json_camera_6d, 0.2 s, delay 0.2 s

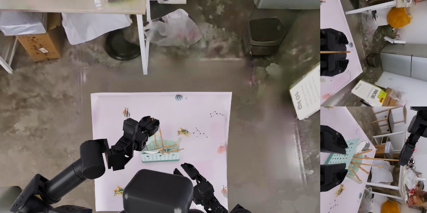R 86 265 1141, -54 -54 65, 82 -51 25, 21. L -30 61 1128, 48 -49 73, 87 37 -32, 4. Camera 1359, -1 -44 -90
{"right": {"position": [0.086, 0.265, 1.141], "rotation": [-0.201, -0.667, -0.718, 0.821, -0.515, 0.249], "gripper": 0.021}, "left": {"position": [-0.030, 0.061, 1.128], "rotation": [0.117, -0.791, -0.601, 0.872, 0.372, -0.320], "gripper": 0.004}}

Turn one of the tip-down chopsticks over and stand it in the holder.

{"right": {"position": [0.086, 0.265, 1.141], "rotation": [-0.199, -0.667, -0.718, 0.821, -0.513, 0.248], "gripper": 0.022}, "left": {"position": [-0.030, 0.088, 1.161], "rotation": [0.120, -0.797, -0.592, 0.872, 0.369, -0.321], "gripper": 0.000}}
